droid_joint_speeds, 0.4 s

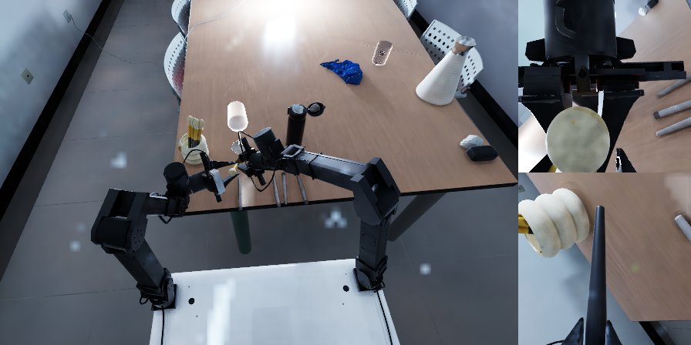R joints 39 107 78 -11 -13 98, 375 62 140, 41 65 -64, -60 -33 -73, 12. L joints -14 97 35 59 56 54, 341 79 161, 36 -93 -3, -61 -21 -76, 36. Camera -179 22 881, 57 -3 -82, -8 -100 -2

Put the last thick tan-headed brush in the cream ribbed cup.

[0.00, 0.00, 0.00, 0.00, 0.00, 0.00, 1.00, 0.00, 0.02, 0.00, 0.00, -0.01, 0.01, 0.62]
